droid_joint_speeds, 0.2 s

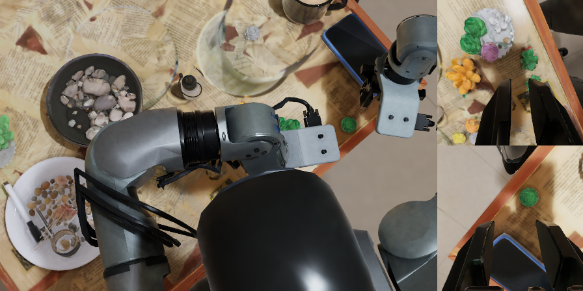R joints -65 -80 71 15 -9 -57 63, 195 -238 85, -22 13 -97, 47 88 1, 34. L joints -103 15 -79 -7 -104 76 19, 159 -61 103, -3 -20 -98, -99 14 0, 15. Camera 88 49 913, 15 -5 -99, -31 -95 0

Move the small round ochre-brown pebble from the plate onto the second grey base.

done
